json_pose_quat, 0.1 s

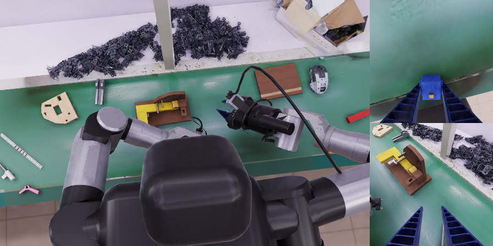R 332 -172 136, 49 60 -63, 77 -63 0, 36. L 139 -46 12, -3 -1 -100, -34 -94 2, 37. Camera 82 -11 1159, 20 -2 -98, -11 -99 0
{"right": {"position": [0.332, -0.172, 0.136], "rotation": [0.186, -0.816, -0.386, -0.389], "gripper": 0.036}, "left": {"position": [0.139, -0.046, 0.012], "rotation": [0.008, 0.985, -0.171, -0.015], "gripper": 0.037}}

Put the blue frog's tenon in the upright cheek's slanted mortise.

{"right": {"position": [0.330, -0.168, 0.142], "rotation": [0.194, -0.829, -0.369, -0.372]}, "left": {"position": [0.138, -0.045, 0.023], "rotation": [0.008, 0.985, -0.171, -0.017], "gripper": 0.000}}
